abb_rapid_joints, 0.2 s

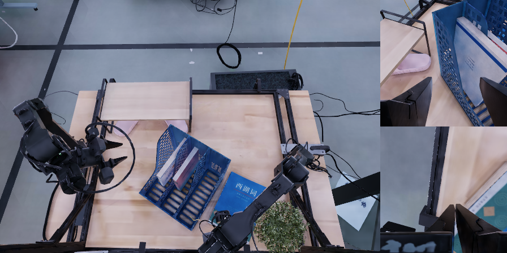R joints 42 130 116 -71 -9 33, -329 -135 101, -17 -4 -98, 97 15 -17, 0. L joints -46 70 80 -82 -51 -65, -67 217 323, 38 -72 -59, -89 -46 -2, 43. Camera -310 -36 1041, 42 4 -91, 2 -100 -3
T_ROB_R: MoveAbsJ [42.1,130.0,115.8,-71.1,-9.3,33.5], vmax, fine, tool0;
T_ROB_R: g_MoveTo 0.0;
T_ROB_L: MoveAbsJ [-46.4,69.5,79.9,-81.8,-51.3,-65.0], vmax, fine, tool0;
T_ROB_L: g_MoveTo 43.0;

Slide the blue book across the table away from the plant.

T_ROB_R: MoveAbsJ [42.4,131.8,116.2,-71.5,-8.4,35.7], vmax, fine, tool0;
T_ROB_L: g_MoveTo 44.3;
